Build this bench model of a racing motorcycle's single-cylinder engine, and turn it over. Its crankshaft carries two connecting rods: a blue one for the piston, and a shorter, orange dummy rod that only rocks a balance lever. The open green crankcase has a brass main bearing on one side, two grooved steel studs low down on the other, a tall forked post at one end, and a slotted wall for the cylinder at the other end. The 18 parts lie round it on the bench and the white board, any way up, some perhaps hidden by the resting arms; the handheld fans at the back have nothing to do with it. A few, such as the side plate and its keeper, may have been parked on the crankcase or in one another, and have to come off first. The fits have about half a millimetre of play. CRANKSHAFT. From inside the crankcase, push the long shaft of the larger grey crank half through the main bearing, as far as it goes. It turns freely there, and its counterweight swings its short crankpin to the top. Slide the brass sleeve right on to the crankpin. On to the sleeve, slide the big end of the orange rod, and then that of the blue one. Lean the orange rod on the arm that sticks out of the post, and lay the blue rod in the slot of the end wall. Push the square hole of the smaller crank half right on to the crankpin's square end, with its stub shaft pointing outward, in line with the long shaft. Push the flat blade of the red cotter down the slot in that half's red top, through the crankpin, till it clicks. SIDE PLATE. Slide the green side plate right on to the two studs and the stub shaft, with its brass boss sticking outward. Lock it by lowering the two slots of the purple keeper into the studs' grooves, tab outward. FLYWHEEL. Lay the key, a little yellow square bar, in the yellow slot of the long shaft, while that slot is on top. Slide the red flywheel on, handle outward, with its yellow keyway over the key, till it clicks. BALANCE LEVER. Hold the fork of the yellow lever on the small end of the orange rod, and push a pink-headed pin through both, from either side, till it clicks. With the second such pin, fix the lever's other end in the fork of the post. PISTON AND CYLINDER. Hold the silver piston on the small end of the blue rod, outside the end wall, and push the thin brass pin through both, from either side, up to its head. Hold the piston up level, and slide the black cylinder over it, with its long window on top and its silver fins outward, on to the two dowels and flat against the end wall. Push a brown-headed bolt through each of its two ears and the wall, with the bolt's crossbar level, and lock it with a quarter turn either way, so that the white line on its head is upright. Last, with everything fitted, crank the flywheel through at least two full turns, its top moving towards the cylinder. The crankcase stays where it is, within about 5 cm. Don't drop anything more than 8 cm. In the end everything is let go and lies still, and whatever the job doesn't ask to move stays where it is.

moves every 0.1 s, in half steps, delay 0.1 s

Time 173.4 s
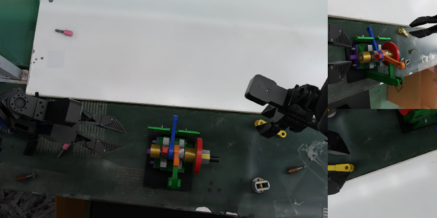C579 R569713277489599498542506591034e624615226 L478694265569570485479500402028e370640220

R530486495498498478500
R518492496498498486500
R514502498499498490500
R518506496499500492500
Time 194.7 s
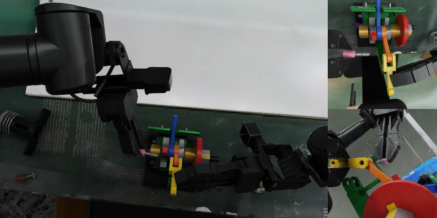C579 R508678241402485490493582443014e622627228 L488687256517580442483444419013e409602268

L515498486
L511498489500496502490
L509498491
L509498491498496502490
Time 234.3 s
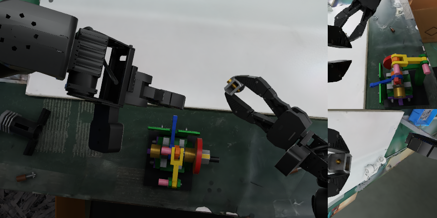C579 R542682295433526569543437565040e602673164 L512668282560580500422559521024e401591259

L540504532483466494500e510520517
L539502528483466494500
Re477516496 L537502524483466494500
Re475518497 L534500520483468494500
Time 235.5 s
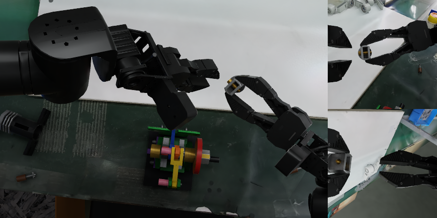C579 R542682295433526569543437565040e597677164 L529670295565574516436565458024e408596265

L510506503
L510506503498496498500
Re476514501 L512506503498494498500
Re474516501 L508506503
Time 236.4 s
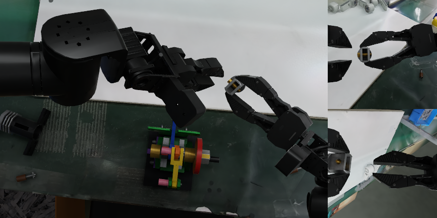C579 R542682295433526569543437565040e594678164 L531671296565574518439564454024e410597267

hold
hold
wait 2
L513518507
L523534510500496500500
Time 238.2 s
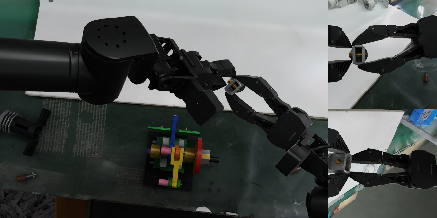C579 R542682295433526569543437565040e593679164 L540682299565574519440564453024e421602272

L502504500500500502476
L500502498500500502476
L500502498500500500484e496510500
L500500498500500500489e494510501
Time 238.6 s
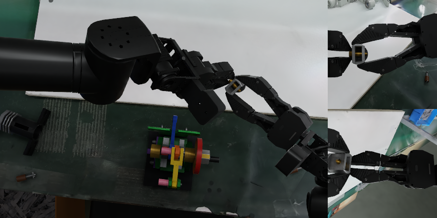C579 R543682295433526569543437565040e593679164 L541683299564574519440564452011e421602273

L500500498500500500489
L500500498500502500489
hold
hold
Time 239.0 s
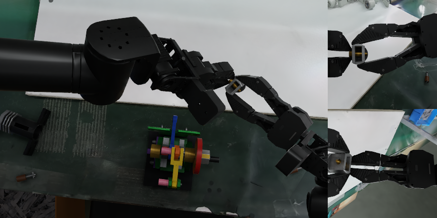C579 R543682295433526569543437565040e593679164 L541683299564574519440564453011e421603273

hold
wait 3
L498500502
L496500504
L493500509
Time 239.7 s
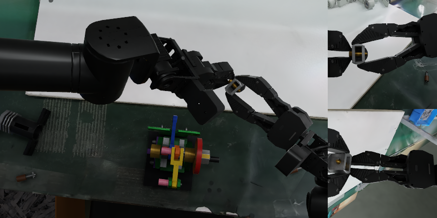C579 R543682295433526569543437565040e593679164 L540683299564574518440564453011e421604273

L491500511
L490500515
L488500517
L486500522
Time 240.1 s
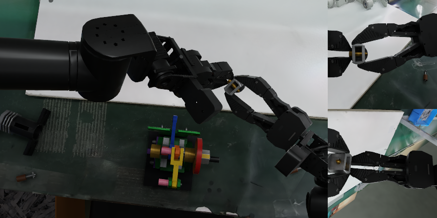C579 R542682295432526569543437565040e593679164 L540682299565574517439564453011e420604273

R504502502 L500500500500500500490
R504504502 L500500500
R504504502
R504502502
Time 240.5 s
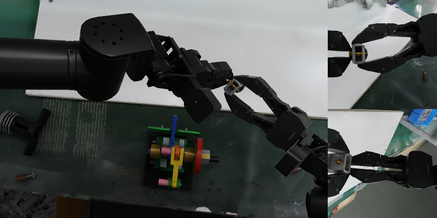C579 R542682295432526569543437565040e593679164 L540682299565574517439564454011e420604273

R504502502
R504502502 L498502504
R504502502 L499502508
R502502502 L499504510
L495504513
L495504511
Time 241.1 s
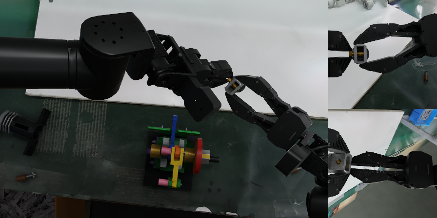C579 R542682295433526569543437565040e593679164 L540683300565574517439564453011e420604273

L493502511
L491502513
L491500513
L493500509
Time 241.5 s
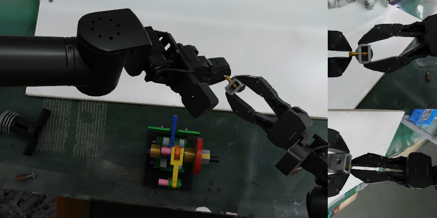C579 R543682295433526569543437565040e593679164 L539683302565574517439564454011e419605272

L493500509
L493500511
L493500511
L491500511
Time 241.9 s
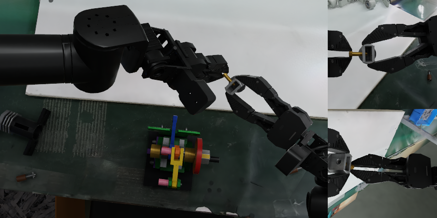C579 R543682295433526569543437565040e593679164 L537683303565574517439564453011e418605272

L491500511
L491500511
L493500509
L493500509
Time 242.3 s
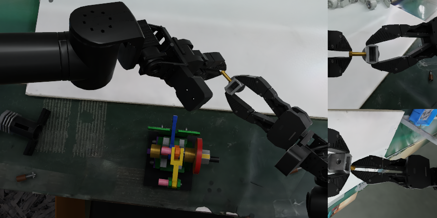C579 R542682295433526569543437565040e593679164 L536683304565574517439564453011e417605272

L491500511
L491500511
L493502509
L496502504
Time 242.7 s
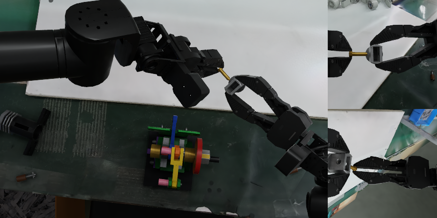C579 R542682295433526569543437565040e593679164 L535683306565574517439564453011e417605272

L496502502
hold
hold
hold
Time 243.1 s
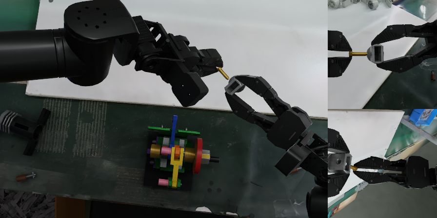C579 R542682295433526569543437565040e593679163 L534683306565574517439564453011e416605272

hold
R517500488498502498490 L494506497494498503490
R532500476 L485510494489496505490
R556498482497506488490 L479516490483492508490
R574496494494510481490 L475518491481490510490
R556490500496510482490 L483512494487492507490
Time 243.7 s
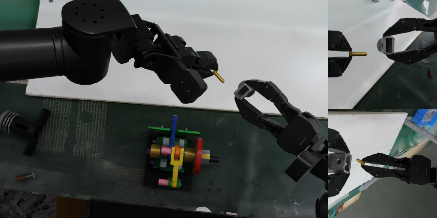C579 R550681292436530570541437565040e595676160 L531685304561578512438557446011e416606272

R554486498496508484490 L483512494487492507490
R562484495496508480490 L479516490483490510490
R576478498497510476490 L475518489481490510490
R574474496497508476490e541462492 L475520489481490510490
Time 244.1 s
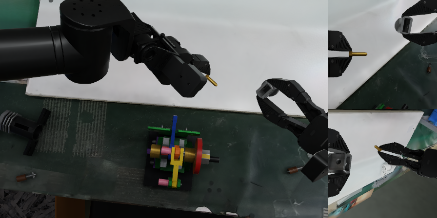C579 R561678292444540573537433565040e599672159 L527688302555583506439546436011e416606272

R574472496497506476490e546458493 L475522489479490510490
R574472496497506476490 L475520489479490512490e498516502
R574470496499504476490 L475520489479490512490e500518504
R572466498501502474490 L476518486479488510490
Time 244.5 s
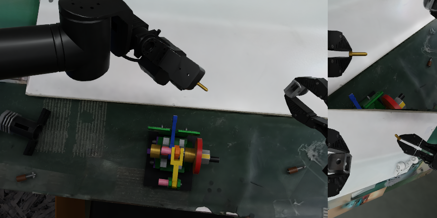C579 R575673291454550574528429565040e606666158 L521693299548588497440530426011e416607272

R568470501501502474490e534462500 L475518491481488510490
R567468503503500472490e539456504 L472520487479490510490
R569466503503498470490 L470524485475488513490
R557472504502498478490 L477520488481490510490
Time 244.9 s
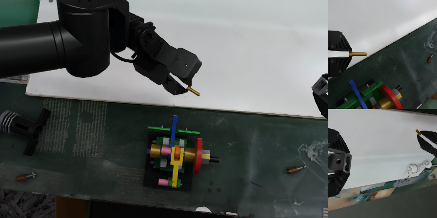C579 R588666291464556574513424564040e612659159 L516696296542590486445513418011e417609273

R549470511505494475490 L475522489481490512490
R548464517507490469490 L466526484473486515490
R539458526509486469490 L462532482470484517490
R524460532511482471490e542448536 L462532482470484517490
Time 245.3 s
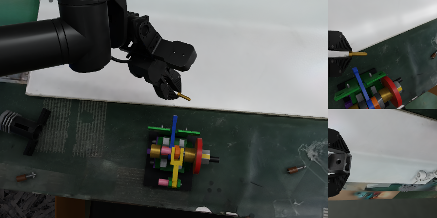C579 R596660293470560574494421561040e618654163 L509701293535590474452494413011e418612273

R502466536511476473490e540444538 L464530480469486515490e507532505
R488472536509474475490 L462530482469486515490e505534506
R466482538512472481490 L464530482469484515490
R450490538512470485490 L464530482470484517490
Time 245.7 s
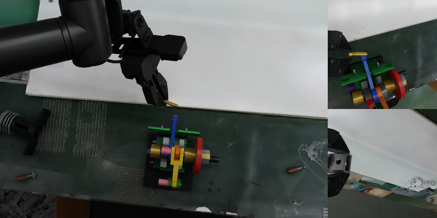C579 R595653300468559574470419551040e626644172 L501707289528586458463469413011e420617274

R439506531509470491490 L466528482473486515490
R434512525507472493490e522444540 L468526485475486515490
R448516518506478495490e517450530 L477520488481490512490
R447524512504480498490 L479520488483492510490
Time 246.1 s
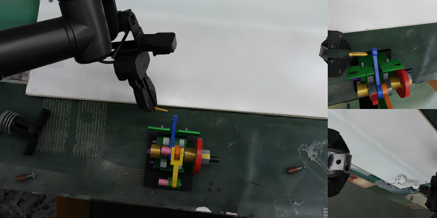C579 R582653306456555571456418536040e630635180 L495712286524580445475450417011e422621275

R443528510504480500490 L478518486481490510490
R432530507504478500490 L474522487479488512490
R436536505504480502490 L493518487481490510490
R440544502502480502490 L506516485485492508490
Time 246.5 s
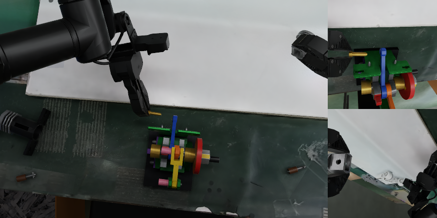C579 R569657308445552566451416525040e632627187 L490715283523573436485438423011e424625276

R442548500502482502490 L516514484487494507490
R441548496502484504490 L509508491490496505490
R441550492500484504490 L504504498e504514500
R441550490500482504490
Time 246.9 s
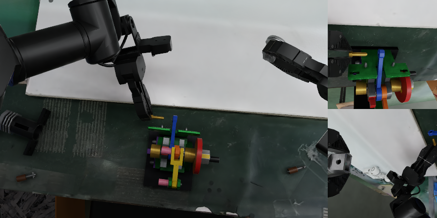C579 R557664308436548560451414516040e633620195 L492718281522569431490431428011e428628276

R445552492500484504490
R451562491500486504490
R453564489500486504490e489496551
R475544491498492502490e495508529
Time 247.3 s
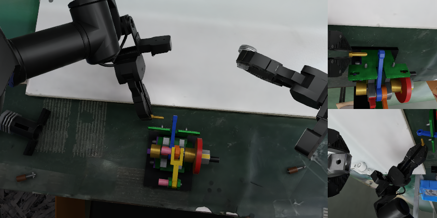C579 R545673306427544553453412509040e631613205 L492718281523569431490431428011e428629276

R473540493498494504490
R461544492503490506490
R450560485501486506490
R454566483499488506490
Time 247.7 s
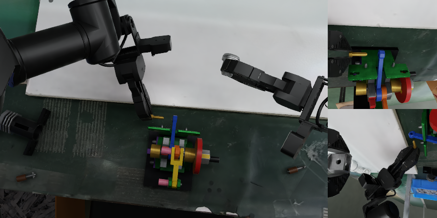C579 R537681304422540548457410504040e629614213 L492718281523569431490431428011e428629276

R456566483501490506490
R456568483501490506490
R456568481499488508490
R456566481499488508490e473540549
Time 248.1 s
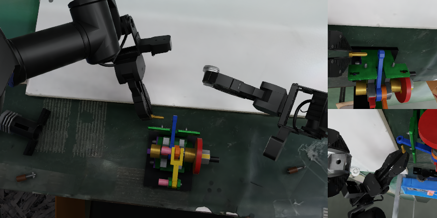C579 R528693301416535542462408500040e624616225 L492718281523569431490431428011e428629276

R456564481501488508490e472546543
R455560479501490510490
R455560479501490508490
R460554480499490506490
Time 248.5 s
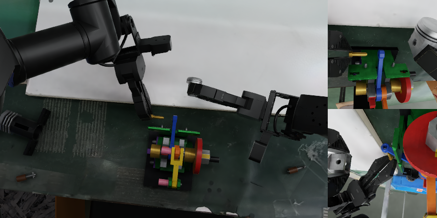C579 R519704297411529536468405496040e619624234 L492718281523569431490431428011e428629276

R470538487500494504490
R480526484500496504490
R484520480
R486518479500498504490
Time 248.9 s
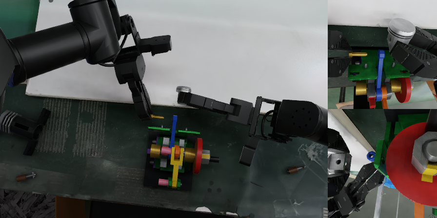C579 R514711294409526532471404495040e614629239 L492718281523569431490431428011e428629276

R486514481
R488514485500498502490
R491510489
R493508493500498502490
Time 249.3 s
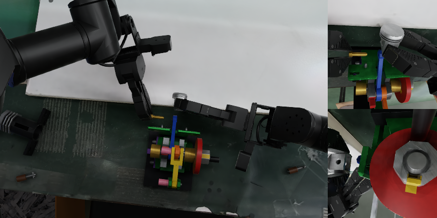C579 R511714290408524530473404495040e613632239 L492718281523569431490431428011e428629276

R495506492
R495506492
R495506492502498502490
R495506492
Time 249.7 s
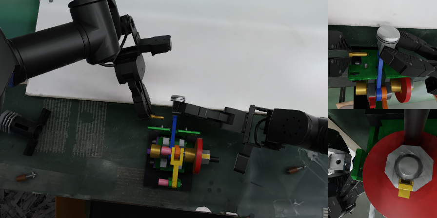C579 R510715289407523530474404495040e613633239 L492718281523569431490431428011e428629276

R498506498
hold
hold
hold
